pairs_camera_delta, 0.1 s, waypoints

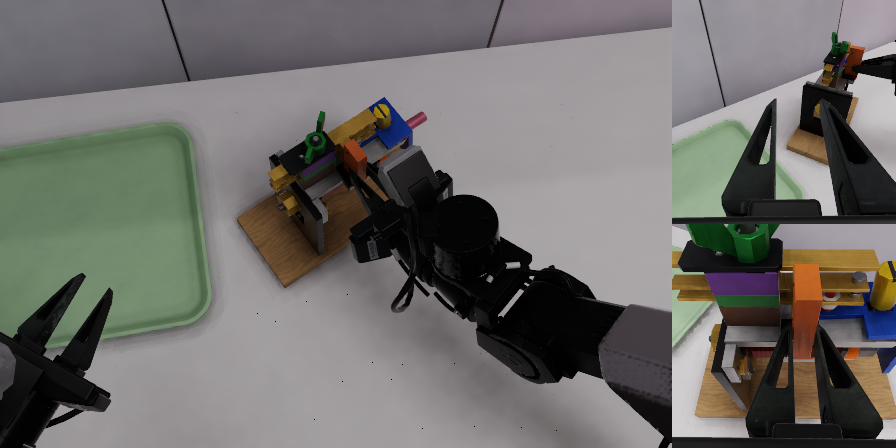R 28 -49 829, -56 -65 52, 82 -54 21, 12. L -210 63 678, 46 -83 32, 89 43 -16, 26. Camera 912, 0 -36 -93

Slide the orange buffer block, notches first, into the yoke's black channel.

R: position x=-2 y=-3 z=+2 rotation rx=+0.3 ry=-0.1 rz=+0.2 grip=-12 | L: position x=+0 y=+0 z=+1 rotation rx=-0.1 ry=+0.0 rz=+0.0
